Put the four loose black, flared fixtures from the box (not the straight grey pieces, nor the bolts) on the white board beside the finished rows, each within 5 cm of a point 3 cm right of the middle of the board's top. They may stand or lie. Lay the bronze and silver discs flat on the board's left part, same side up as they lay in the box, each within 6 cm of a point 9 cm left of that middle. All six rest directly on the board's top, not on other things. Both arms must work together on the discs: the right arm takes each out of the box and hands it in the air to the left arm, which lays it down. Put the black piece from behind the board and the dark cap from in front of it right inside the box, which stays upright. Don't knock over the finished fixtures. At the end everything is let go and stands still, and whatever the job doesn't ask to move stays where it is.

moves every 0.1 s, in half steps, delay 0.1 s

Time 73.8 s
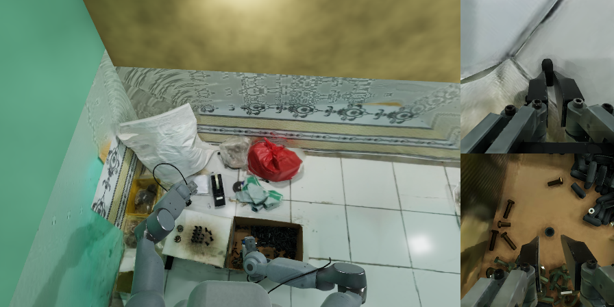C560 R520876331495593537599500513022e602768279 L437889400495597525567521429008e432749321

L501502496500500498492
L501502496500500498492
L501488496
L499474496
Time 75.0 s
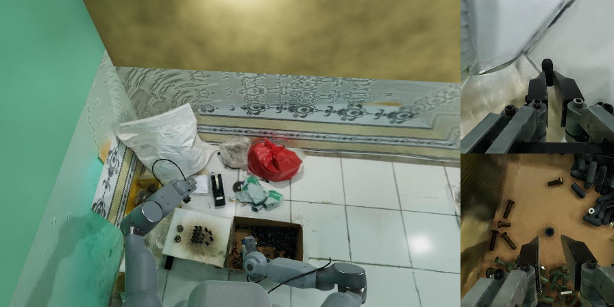C560 R520876331495593537599500513022e603767279 L437878400496597525567521428008e423735324

hold
R500472500502498502500 L499470504
R500444500506496501500 L501442506
R501420504509492503500 L506410511
R498410502509490505500 L511398508
R527414506513490504505e556460469 L527406494
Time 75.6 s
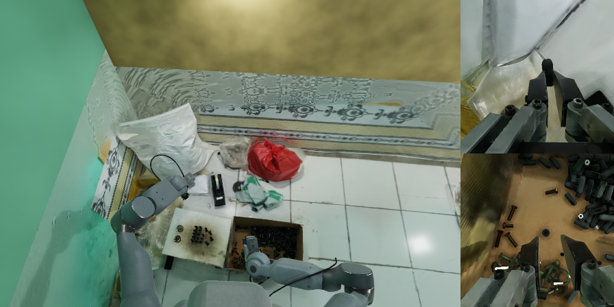C560 R522865331494591540599500516022e608763277 L436865401495597525567521429008e418726325

R544422508513490504505e566450458 L542418482
R575444503511490504510 L570450453497498494492
R588454509511488506508 L584472439499496494492
R604464509510492502511 L594492423499498492492e507474505
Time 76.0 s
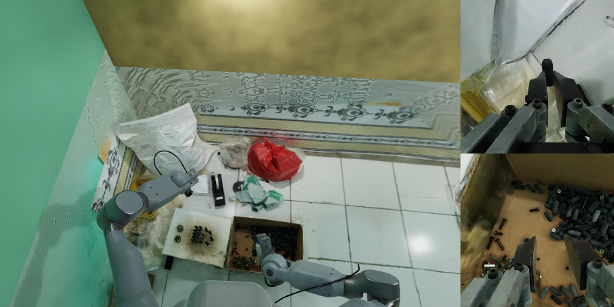C560 R534852333487587547597501523030e621751269 L444851397496597525569521431008e413714325

R598466509510492502508 L599500418497496490492e517478508
R598466509510490502512 L593502421497496492492
R607464512512490502508e541420425 L597502421499496492492
R605466511510490502511e531426427 L601502420499496492492
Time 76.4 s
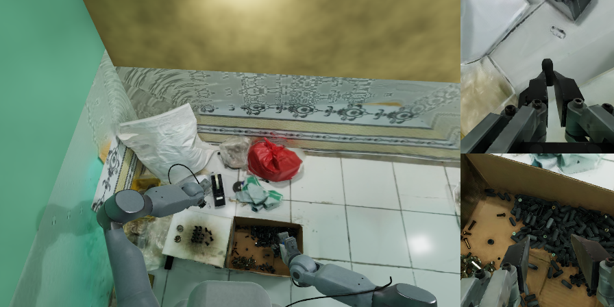C560 R555844336482583553595501530044e633733256 L462851382500597525574517435008e414711326

R604472509509492503508 L605504418497496490492e528506510
R605472513510494500511 L598502423497496490492e530506512
R609472512512492500508 L586502428499498492492
R568482508506496501505 L590502426499496492492
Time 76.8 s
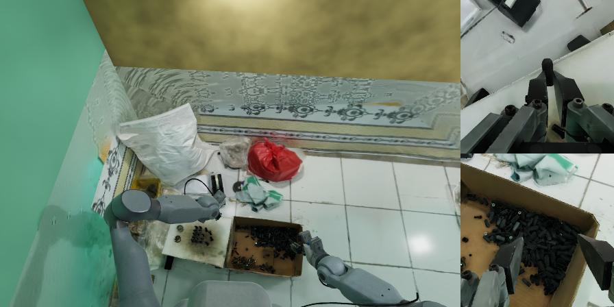C560 R575838338476578558593501537056e638719244 L481851368505597524578512438008e419714327

R529496504 L595504419497494492492
R494500503 L601502418497496490492
R494500501 L597502419499496490492
R494500501 L595502421499496490492e526562496
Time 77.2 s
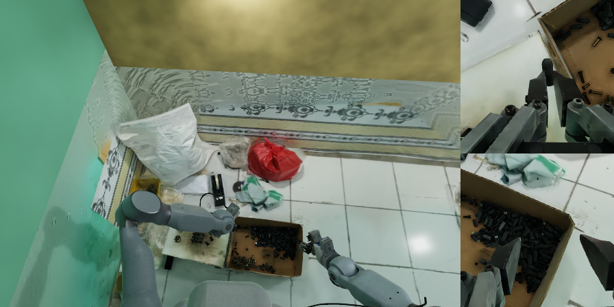C560 R582836338476577559593500537059e639715241 L502852351510597524582506442008e426721329

R494500501 L597504417497496490492e525574492
R494500501 L586518428497494492492
R494500501 L578530440499496492492
R496500501 L548562467499496496495e529580479
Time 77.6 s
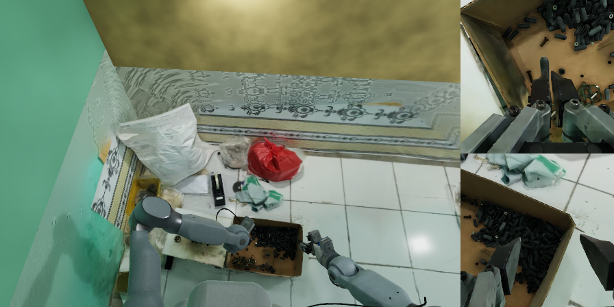C560 R582836338476577559593500537059e639715241 L517854339514596523583502445002e431732327

L526586486e520592469
L510604499
L500500500
L500500500500500500500
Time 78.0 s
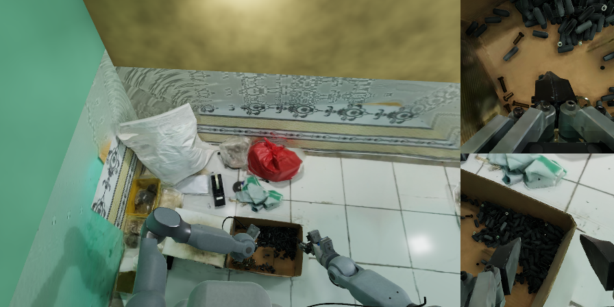C560 R581836338476577559593501537059e639715241 L522868335514596523584500446000e437746323

L517506504
L502520490
hold
hold
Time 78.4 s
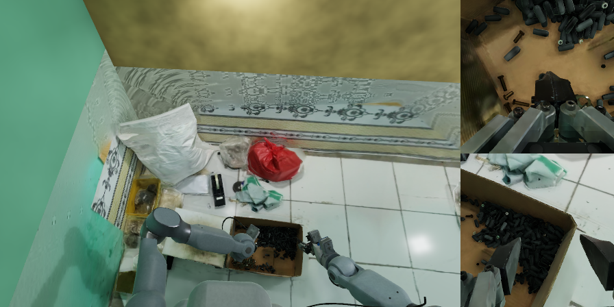C560 R581836338476577559593501537059e639716241 L523868335515596523584500446000e436746323

hold
L501502506500508502514
L499506508498516502506
L493512509499524504505
L490514512499526506500e491504497
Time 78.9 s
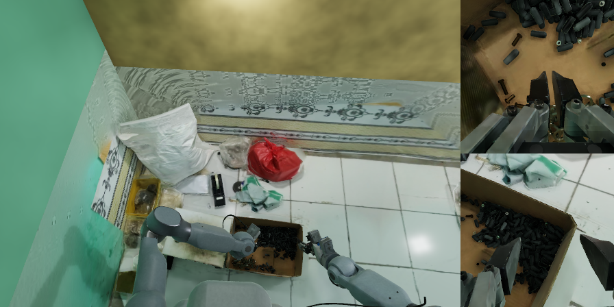C560 R581836338476577559593501537059e639716241 L523869336516596521579500439005e437745324

L490514512497530507500e495504497
L490516512495530505500
L484518517497532507507
L486516516497532507507
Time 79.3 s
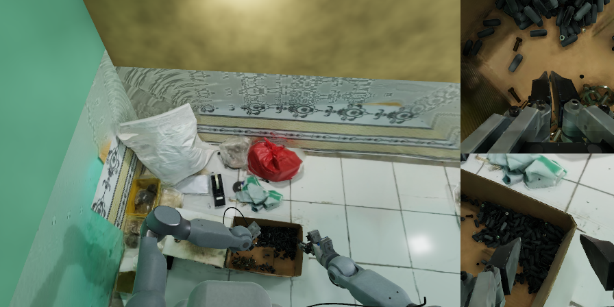C560 R581836338476577559593501537059e639716241 L521872338516598515563501423005e437743324

L486516514497532507508
L487514518499530508505
L486516516499530508507
L488516514497532507505
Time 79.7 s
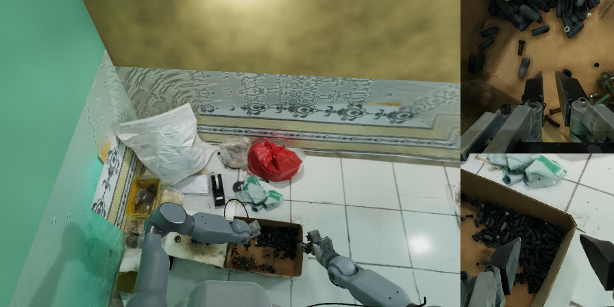C560 R581836338476577559593501537059e639716241 L520875340515598509543501410014e442739327

L484516517497532507507
L485514518499530508500
L487516518499532508507
L489518518497534507505
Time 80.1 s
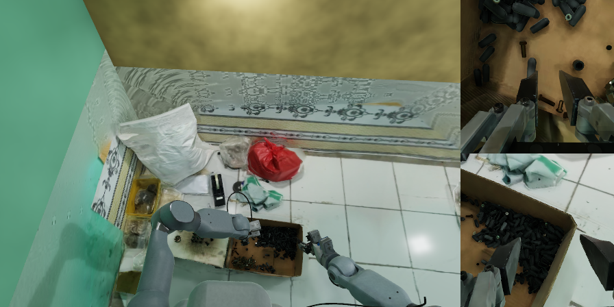C560 R581836338476577559593501537059e639716241 L518879342512599502517500402022e449736328

L488510516501520504500
L492502513
hold
hold
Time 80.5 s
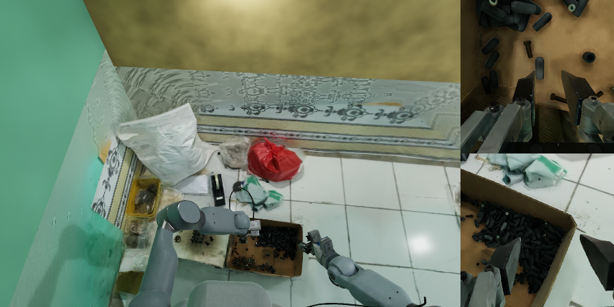C560 R581836338476577559593501537059e639716241 L517880344510599501509501400025e453735328

hold
L498506500
L497512505
L497516505
L497514505
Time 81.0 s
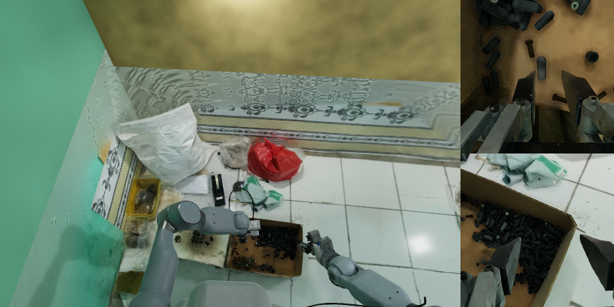C560 R581836338476577559593501537059e639716241 L516882345510599502509501400025e454736328

L499514504
L501514506e495524493
L501514506
L498510502
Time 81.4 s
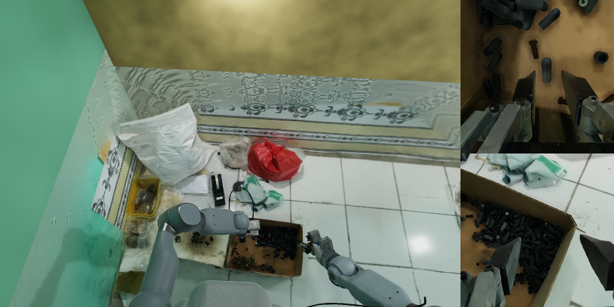C560 R581836338476577559593501537059e639716241 L516884346510599502508501400025e454739327

L496510503
L500514500
L500516498
L502514498
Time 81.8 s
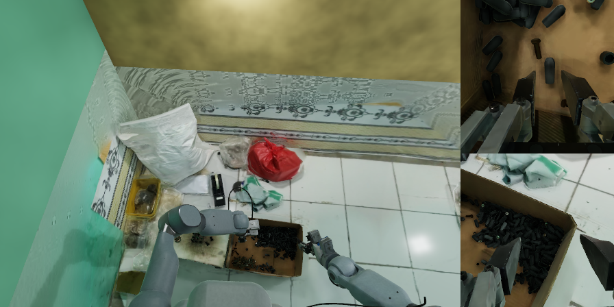C560 R581836338476577559593501537059e639716241 L515886347510599502509501400025e453741326

L502510500e495520493
L502508500
L500510498
L498510500
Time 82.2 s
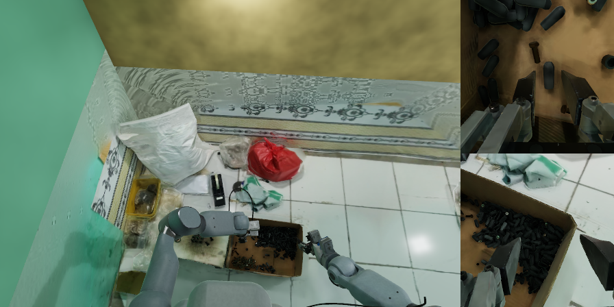C560 R581836338476577559593501537059e639716241 L516888347510599502508501400025e453744325

L500508498
L500500500
hold
L500498500
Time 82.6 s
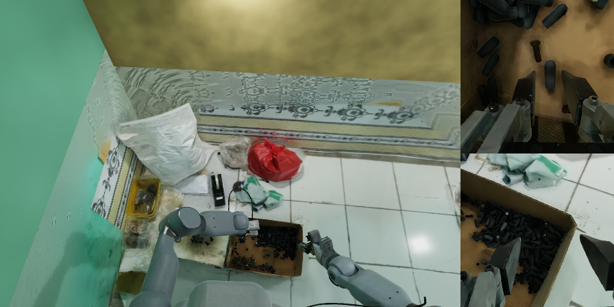C560 R581836338476577559593501537059e639716241 L516888347510599501509501400025e453744325

hold
hold
hold
L496500501
L498498498498498500500
